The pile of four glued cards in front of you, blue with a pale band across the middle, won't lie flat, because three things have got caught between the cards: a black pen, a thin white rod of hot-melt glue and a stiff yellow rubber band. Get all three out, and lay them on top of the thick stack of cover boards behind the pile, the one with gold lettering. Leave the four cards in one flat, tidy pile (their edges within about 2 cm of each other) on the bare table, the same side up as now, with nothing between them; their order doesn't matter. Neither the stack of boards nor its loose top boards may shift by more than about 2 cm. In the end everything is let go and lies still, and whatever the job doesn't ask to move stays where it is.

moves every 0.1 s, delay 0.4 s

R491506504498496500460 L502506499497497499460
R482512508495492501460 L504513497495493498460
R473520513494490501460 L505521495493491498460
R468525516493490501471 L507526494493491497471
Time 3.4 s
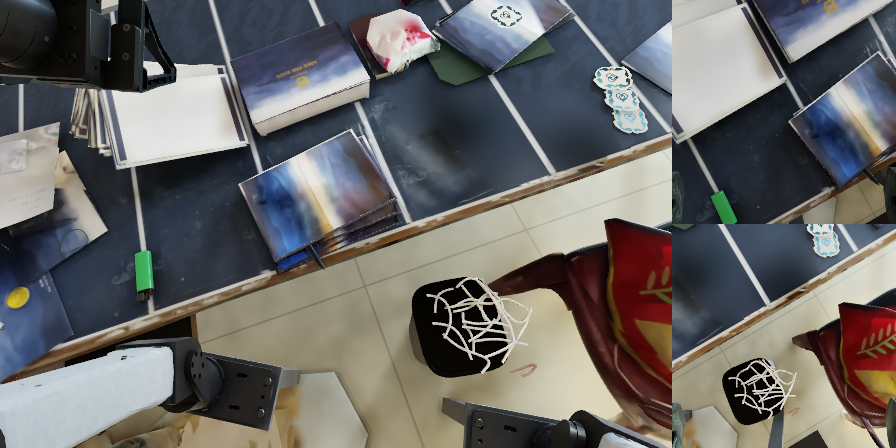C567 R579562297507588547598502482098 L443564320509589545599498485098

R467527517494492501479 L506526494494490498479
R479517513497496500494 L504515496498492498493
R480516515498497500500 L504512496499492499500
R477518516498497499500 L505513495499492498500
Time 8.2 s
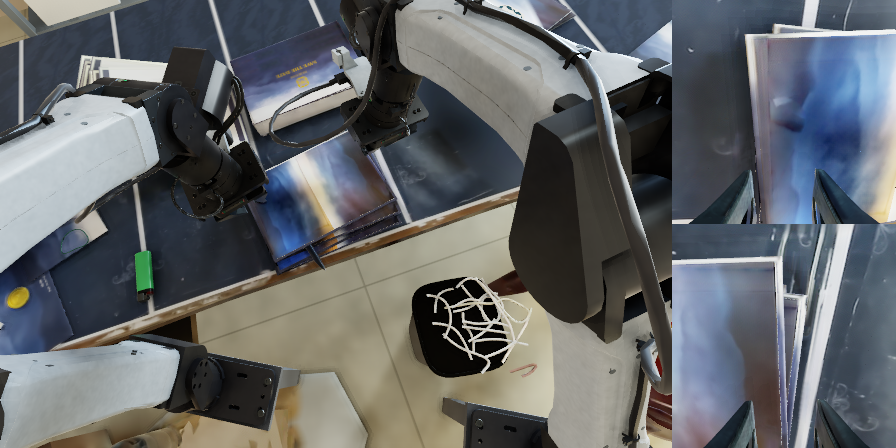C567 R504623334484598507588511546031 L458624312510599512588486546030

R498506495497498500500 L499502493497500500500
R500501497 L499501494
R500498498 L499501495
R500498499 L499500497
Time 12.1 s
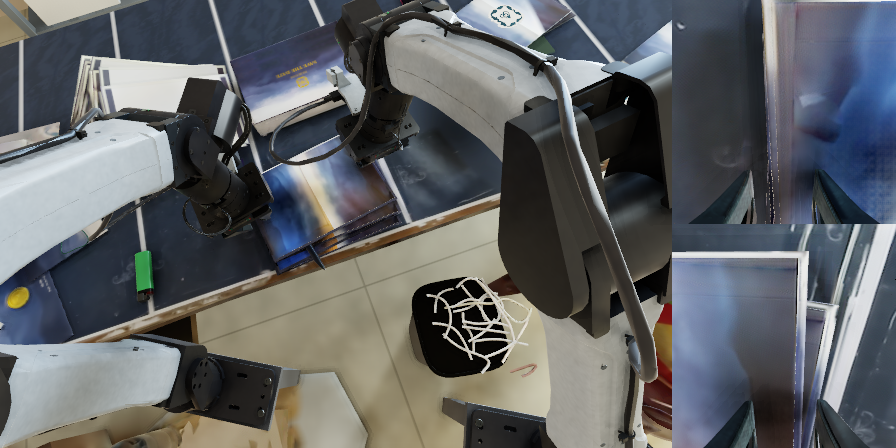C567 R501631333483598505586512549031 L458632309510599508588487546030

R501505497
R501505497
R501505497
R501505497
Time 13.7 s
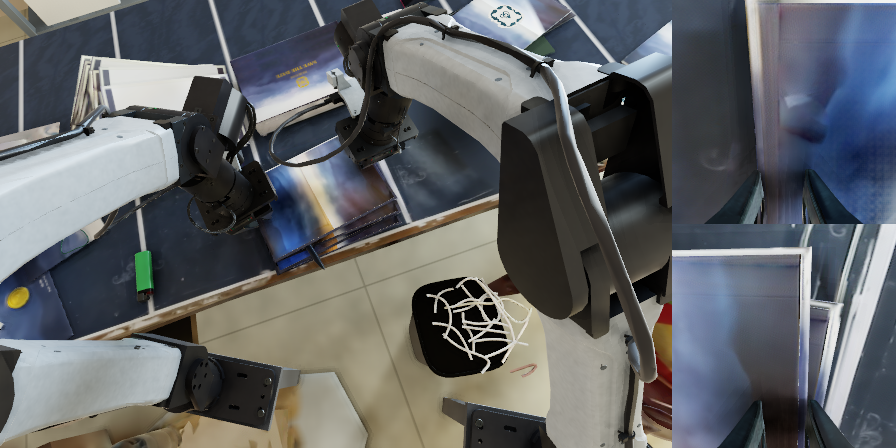C567 R501631332482598505587513547022 L459632309511599508587487547021

R470462490491495526500 L523465527519504476500
R469459490493494525500 L524460527520505478500
R469458490494494523500 L524458528519505480500
R475464487495492519500 L530463529516504483500
R481469486495491517500 L534468531514501484500
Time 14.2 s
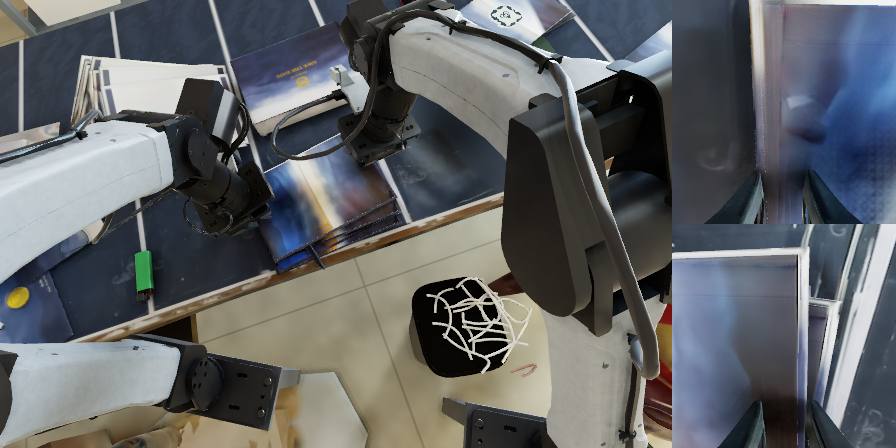C567 R501629332476597502587520545022 L459631309517598510585480549021

R494473488495492516500 L547469536513501485500
R506475492495493515500 L559468541514502485500
R499475491496494515500 L552469541514502486500
R495475490497493515500 L548470541515501486500
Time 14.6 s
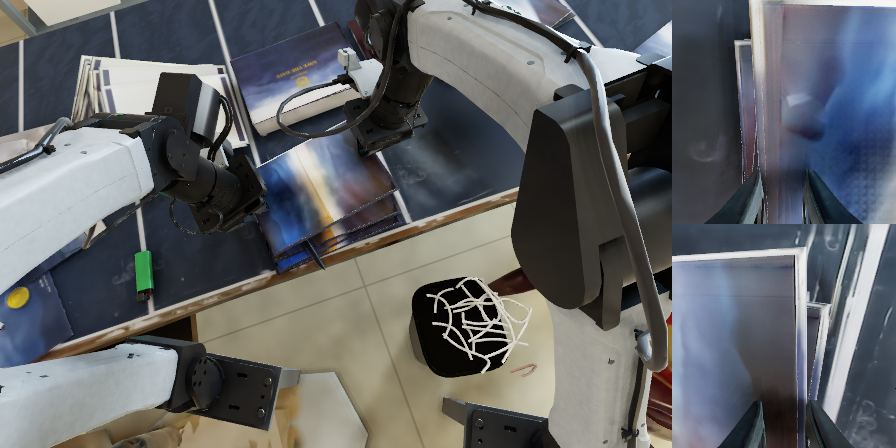C567 R502625334471596501585525545022 L460628310522596515584473548021

R497476491497494515500 L549471542514501487500
R507477492496495514500 L559472544514503488500
R501477490496495514500 L552471543515503487500
R496478489496495514500 L547471541516502487500
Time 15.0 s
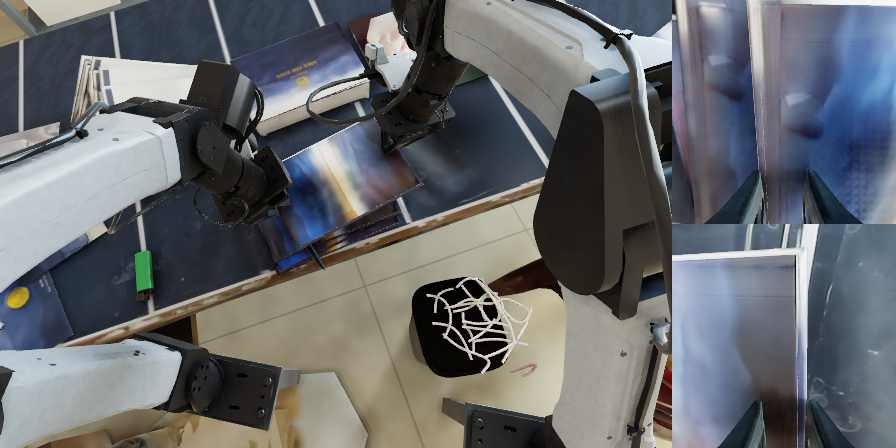C567 R512625335471596499586526544022 L470627313524596514584472547021

R497478490496495514500 L548472540515502488500
R507479492495496513500 L559473542514504488500
R502479491495496513500 L554472541514504488500
R497481491495496514500 L549472539514503487500
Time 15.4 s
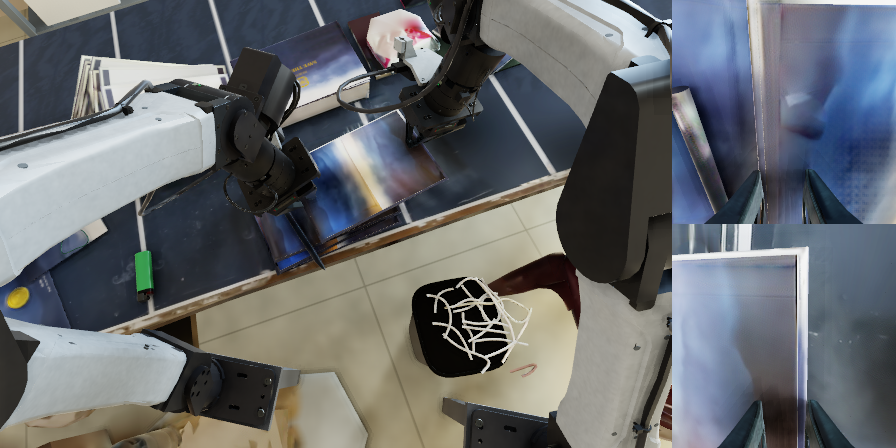C567 R521625337471596499586526543022 L479627315525596512585472546021

R498486491494495513500 L549473538513502488500
R507488492493496513500 L558474539512503488500
R510489492493497513500 L560474538512503488500
R512489491492498513500 L563473537512504488500
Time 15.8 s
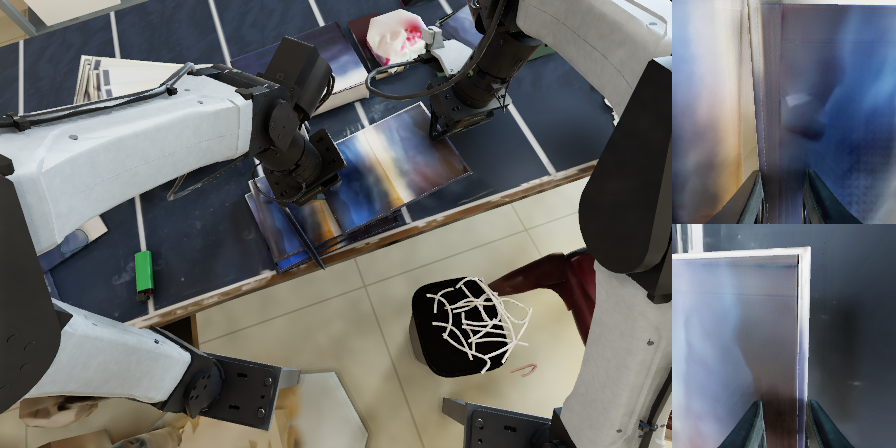C567 R531624339471596500587526541022 L487627318525596511586473543021

R512488493493498513500 L563473537511503488500
R508488494494497513500 L559474536511503489500
R509491495494498512500 L559477535511503489500
R510494496495498512500 L558479533510503489500
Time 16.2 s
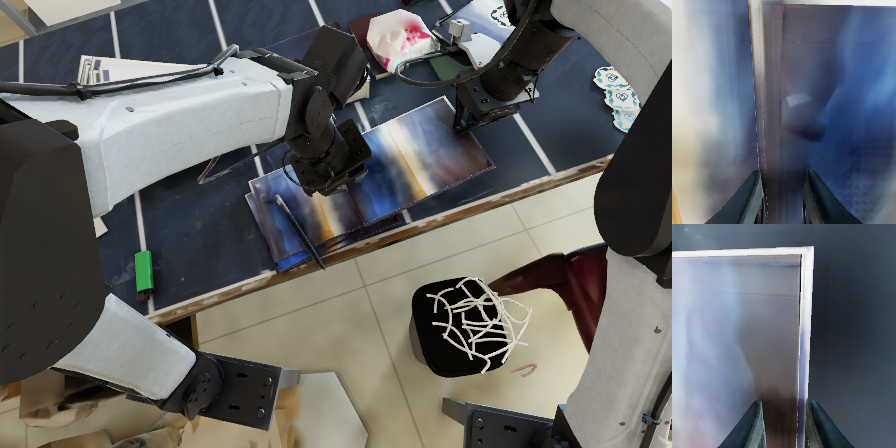C567 R541624341471596499588527539022 L498627322525596510587473541021

R510495498496498511500 L557481533510503489500
R509499497496498511500 L554485531510503489500
R504500496496498510500 L548487528510503489500
R499501496497498510500 L543488526509502490500
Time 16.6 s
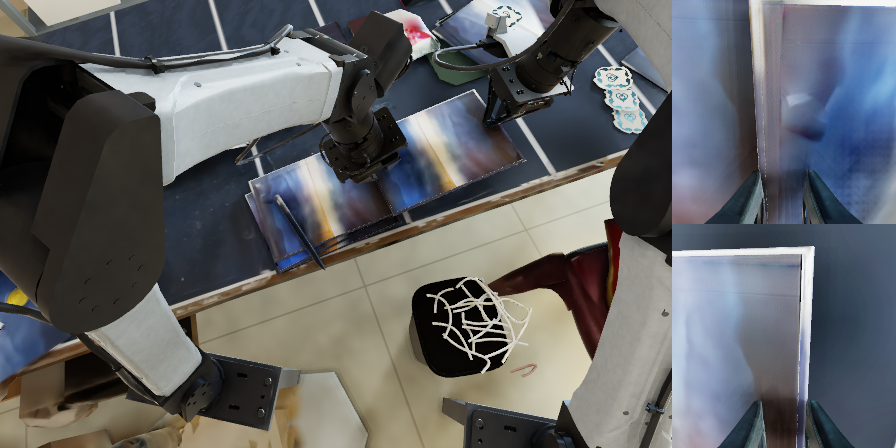C567 R553625345471596500589527537022 L509628327524597509589474538021

R496500496497498510500 L539487525509502490500
R494497497498498509500 L537485525510502490500
R492495498498498509500 L535483524510502489500
R491494497498498509500 L532483522510502490500
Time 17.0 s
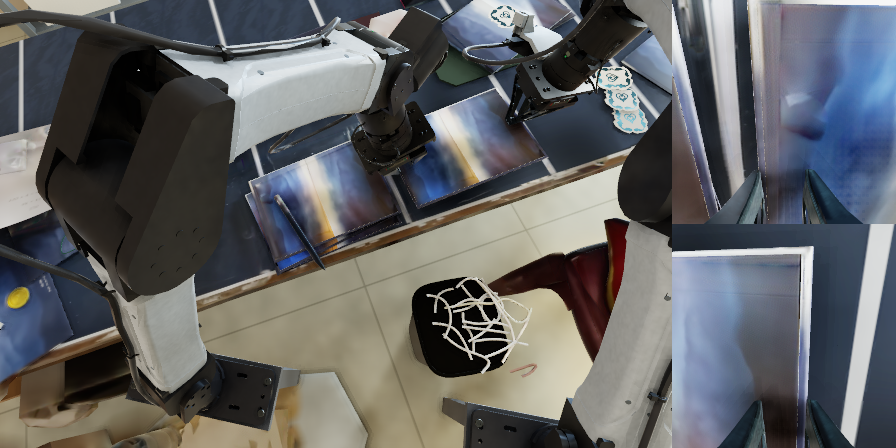C567 R562629347471596500590527534022 L517631330524597508590475536021

R491494496498499509500 L530484521509502490500
R491495495498499508500 L529485520509502490500
R492495495498499508500 L528486520508502491500
R492496496498499508500 L527486520508502491500
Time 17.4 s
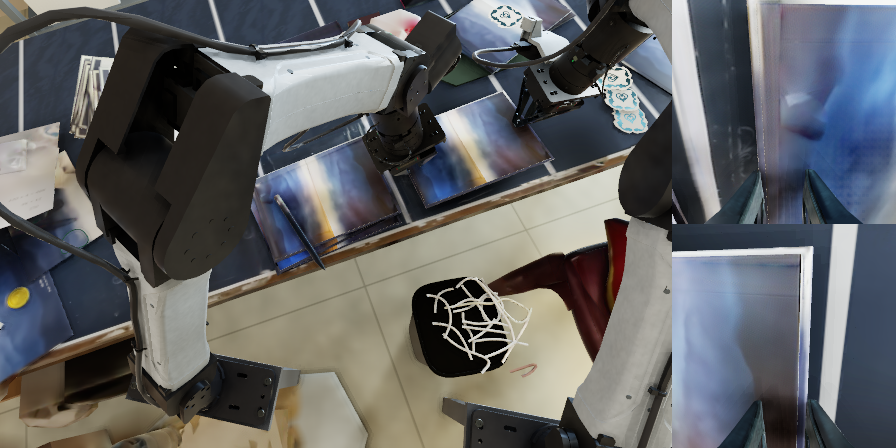C567 R565631348471596500590527534022 L520633331524597508590475535021

R491495496498499508500 L526484520508502491500
R489493496498499508500 L524482518508502491500
R488491496499498508500 L523480518508501491500
R487489496499498508500 L523480518509501490500
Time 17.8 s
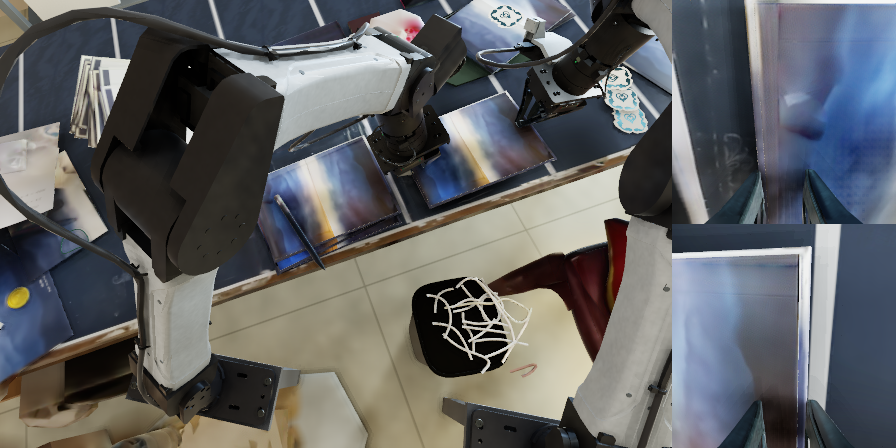C567 R567633348471596500590527533022 L522635332523597507591476535021

R487490495499498508500 L523480517508501491500
R487490495499498508500 L523481517508501491500
R487490495498499508500 L522481517508501491500
R485492494498499508500 L520485514507501491500
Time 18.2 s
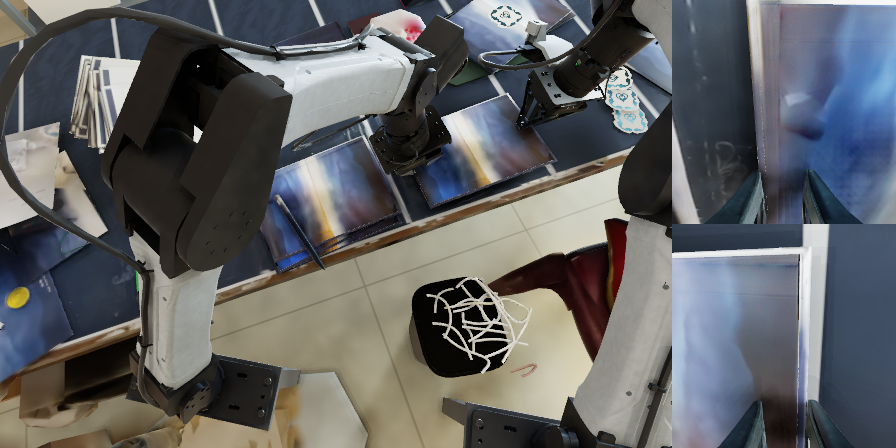C567 R567634349471596500591528532022 L522636332523597507591476535021

R482493493497498508500 L518487512507501492500
R482496492497498508500 L517488512506501492500
R483496492496499508500 L517488511506501492500
R482501492496499508500 L517492512506501492500
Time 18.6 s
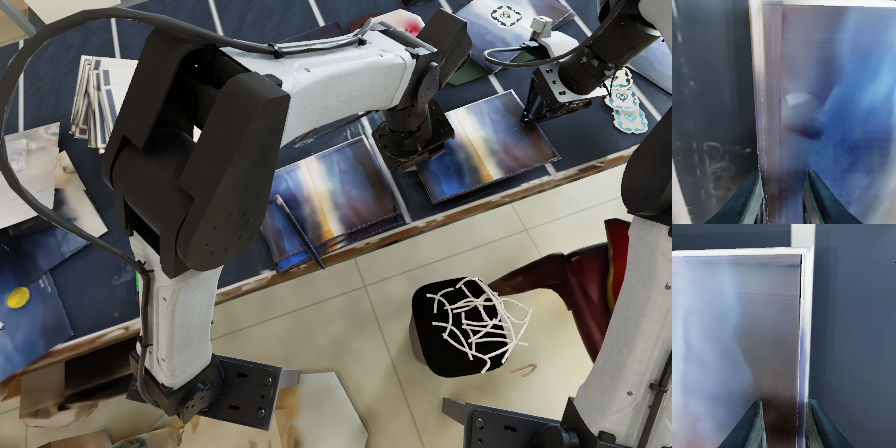C567 R568632350471596502591527533022 L523634333524597509590474534022

R482505492497499508500 L516495512506501492500
R482509492497499508500 L516498512506501492500
R481512492497499508500 L516500512506501492500
R484507494498499506500 L511503510505501494500
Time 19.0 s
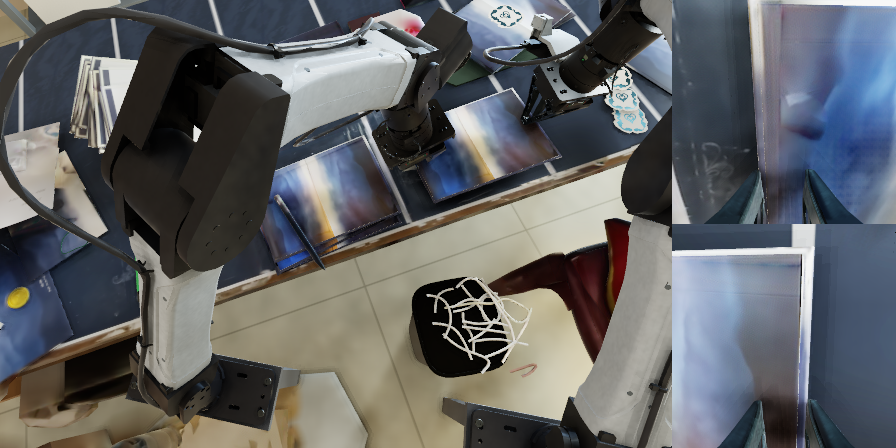C567 R568632350471596502591527533022 L523634333524597509590474534022

R488504497499499505500 L507505508504501496500
R499502503502500500500 L494509501501500502500
R509502509504500496500 L481513494497499507500
R512503510504500495500 L477515491496499509500
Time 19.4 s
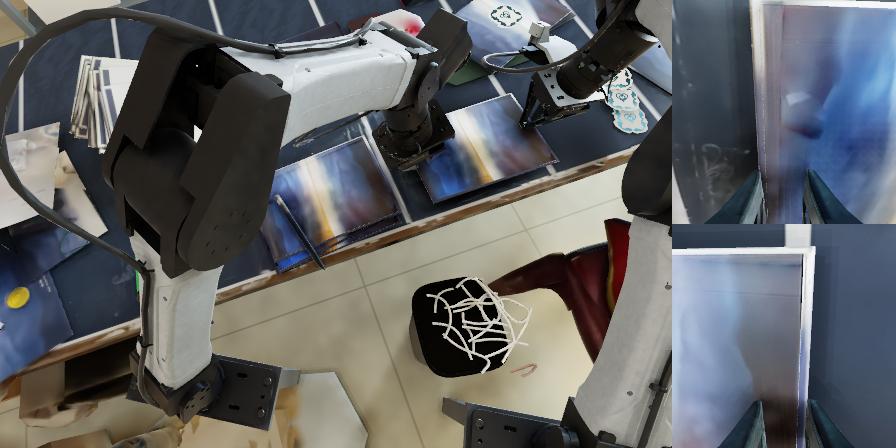C567 R569636349471596501591527533022 L523634333524597509590474534022

R520502513506501492500 L468517486494498512500
R528502517507501489500 L459519480492498515500
R526497516507501490500 L462514482492498513500
R523494514506501492500 L468507485494499511500
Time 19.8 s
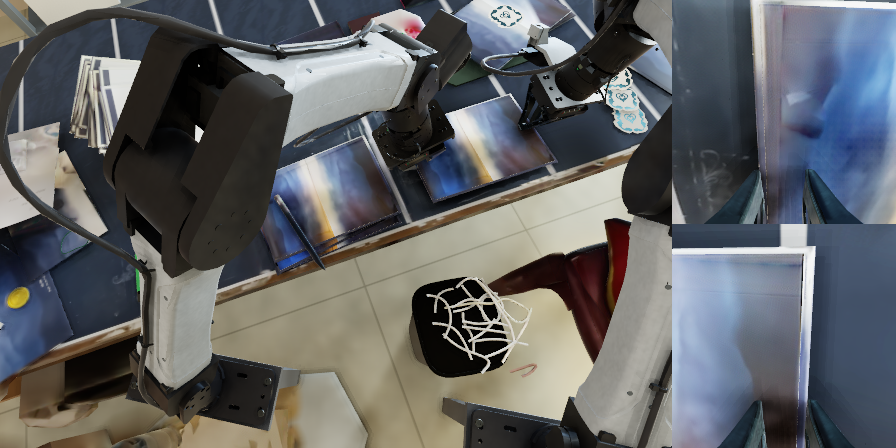C567 R569636350471596502591527533022 L523635334524597510590474534022

R514489507503500496500 L482494493497500505500
R507485501501500499500 L489485497499500502500
R502482498499500501500 L495477501501501499500
R499480495498500502500 L501469504502501496500
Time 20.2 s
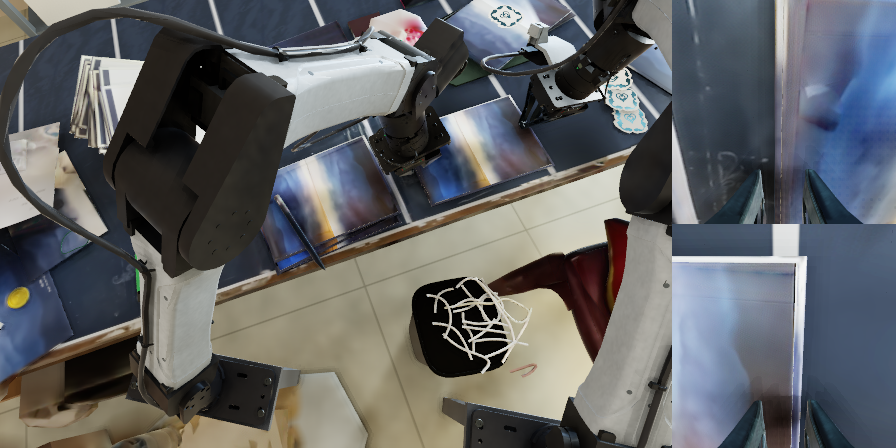C567 R569636351472596504591525534022 L522637333522597509591476535022

R502485499 L485473494502498501511
R505493500 L468479485502496507511
R508499502501501497500 L452487474501494511506
R510501505502501496500 L442495468500493514500
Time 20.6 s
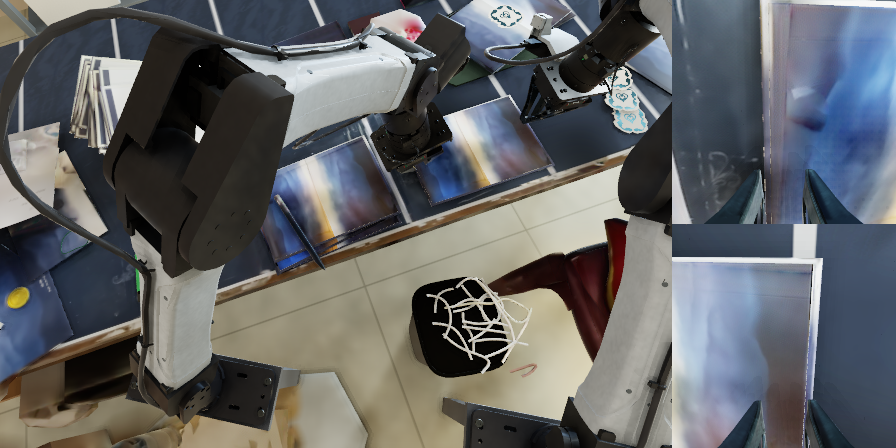C567 R568631350468595501589529534022 L524634334525596511590473534022

R512501506503501496500 L442500469499492515500
R512502507504501495500 L442500471500492515500
R512501507504501495500 L441499472500492515500
R511501506503501496500 L442499472500493515500
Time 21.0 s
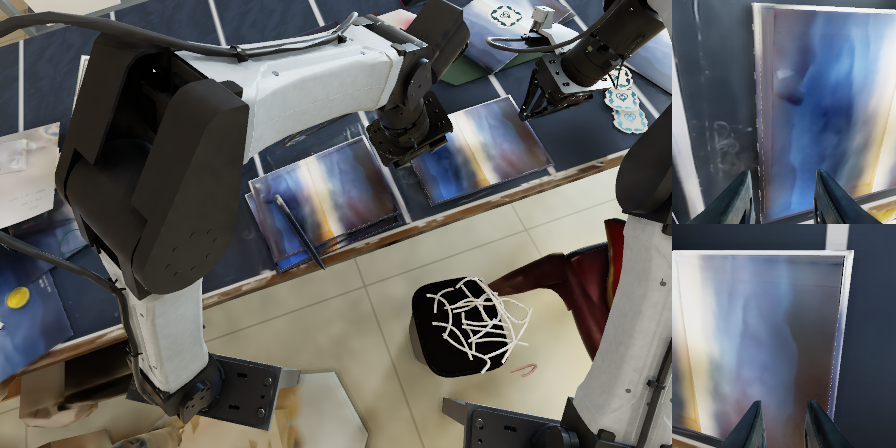C567 R566628348466594499588533533022 L519627330525596515589471535032

R509500504502501497500 L441498471500492515500
R506500502 L438499470500492515500
R505500501 L438501470499492516500
R503499500 L437501469499492516500
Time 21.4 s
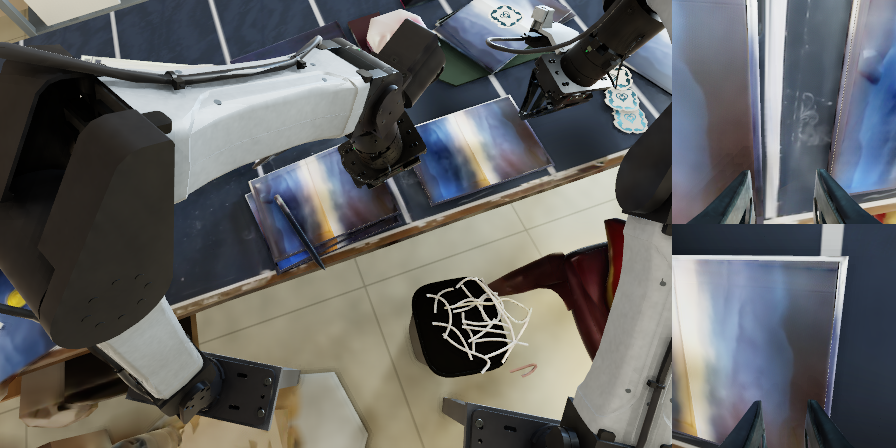C567 R567629350467594501589531534022 L508626323517597519589477539032

R502499499 L437501469499492516500
L437502468499492517500
L447503475498493515500
R499499499 L450505477497493515500
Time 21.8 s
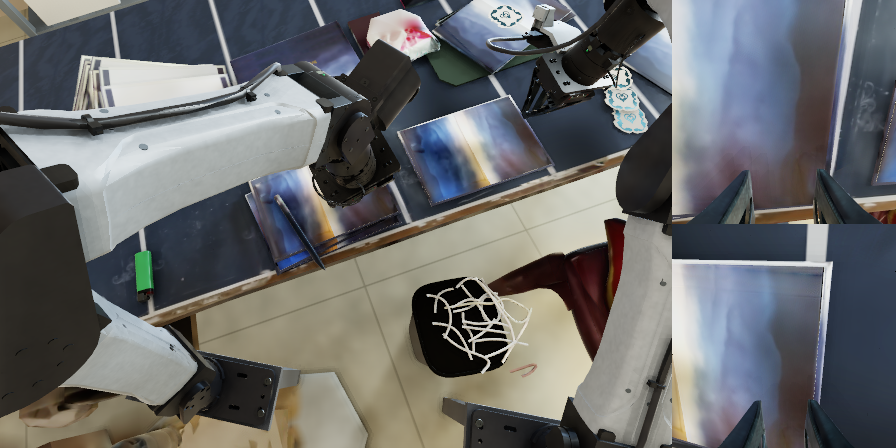C567 R568629350469595502590528534022 L498624317511597523589480542032

R499498499 L452508477496493515500
R499498500 L450509475496493515500
R499498500 L452507476496493514500
R500497500 L455506478496494514500
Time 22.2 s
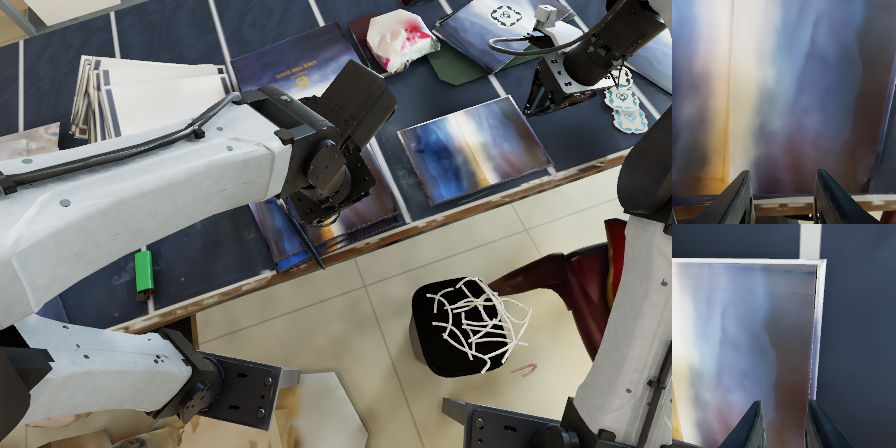C567 R568629350469595502590528534022 L490622313506596527588482545032

R500497500 L458506480496494513500
R499497500 L461507481496495513500
R499497500 L461509481496494514500
R499497500 L462511482496493516500
